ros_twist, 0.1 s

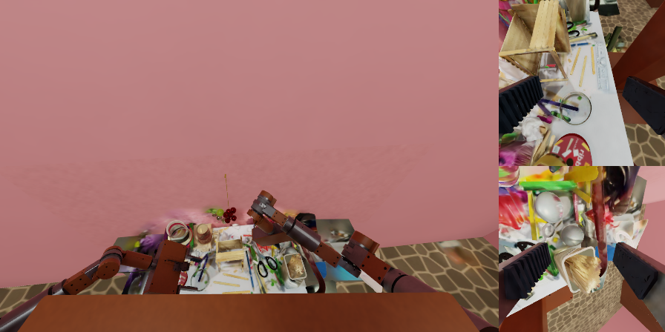R 381 -162 151, 8 -50 -86, -4 -87 50, 69. L 272 200 136, 3 -71 -71, -100 -4 0, 88. Base. Camera 55 1 871, 75 -1 -66, -1 -100 1

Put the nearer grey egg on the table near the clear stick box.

right_twist: {linear: {x: 0.017, y: 0.008, z: -0.059}, angular: {x: 0.01, y: 0.09, z: 0.12}}
right_gripper: {position: 0.070}
left_twist: {linear: {x: 0.000, y: 0.000, z: 0.000}, angular: {x: 0.00, y: 0.00, z: 0.00}}
left_gripper: {position: 0.088}
cmd_vel: {linear: {x: 0.000, y: 0.000}, angular: {z: 0.00}}
